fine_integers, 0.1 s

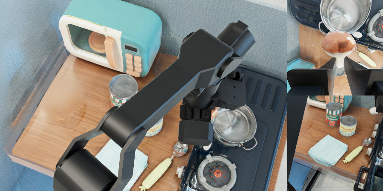R 399 -128 130, 15 5 -99, -95 -27 -16, 11. Camera 22 -169 850, 45 18 -88, 37 -93 0
39916,-12816,13025,-24066,18089,-1343,1082

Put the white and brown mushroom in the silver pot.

41331,-18353,13010,-23918,18571,-1825,0
